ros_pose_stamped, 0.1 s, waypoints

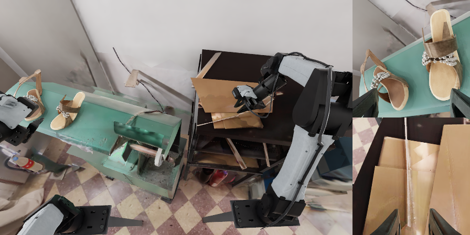R 385 -297 381, -8 52 -85, 98 19 3, 28. L 272 427 527, 86 -1 -51, -36 -71 -60, 68. Camera -22 -4 934, 55 -3 -83, -4 -100 2
right_pose: {position: {x: 0.3854, y: -0.2974, z: 0.3806}, orientation: {x: -0.608, y: -0.745, z: -0.186, w: 0.202}}
right_gripper: {position: 0.0282}
left_pose: {position: {x: 0.2723, y: 0.4271, z: 0.5267}, orientation: {x: -0.804, y: 0.330, z: -0.459, w: 0.185}}
left_gripper: {position: 0.0678}

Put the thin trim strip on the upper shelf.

right_pose: {position: {x: 0.3812, y: -0.2963, z: 0.3646}, orientation: {x: -0.604, y: -0.748, z: -0.168, w: 0.216}}
right_gripper: {position: 0.0290}
left_pose: {position: {x: 0.2723, y: 0.4270, z: 0.5268}, orientation: {x: -0.802, y: 0.330, z: -0.460, w: 0.190}}
left_gripper: {position: 0.0684}
